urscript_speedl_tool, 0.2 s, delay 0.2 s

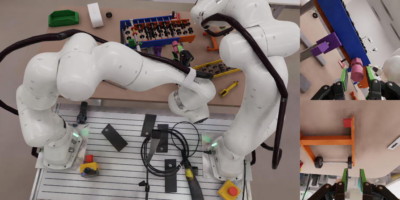R 407 938 859, 50 86 5, -11 0 99, 24. L 133 828 604, -22 1 98, 42 -90 10, 38. Camera 1010, 1 92 40, 100 -1 0

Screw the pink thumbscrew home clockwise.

speedl(in_tool([0.000, 0.000, 0.000, 0.00, 0.00, 0.00]), a=5) # right
rq_move(182) # right
speedl(in_tool([0.000, 0.002, -0.002, 0.02, -0.01, -2.02]), a=5) # left
rq_move(140) # left
